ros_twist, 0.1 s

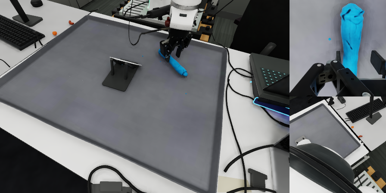R 417 220 24, -2 -1 -100, -83 56 1, 55. Camera 899 309 418, -51 -23 -83, -43 90 2

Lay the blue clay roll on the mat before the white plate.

twist: {linear: {x: 0.005, y: 0.000, z: 0.007}, angular: {x: 0.00, y: 0.00, z: 0.00}}
gripper: {position: 0.014}
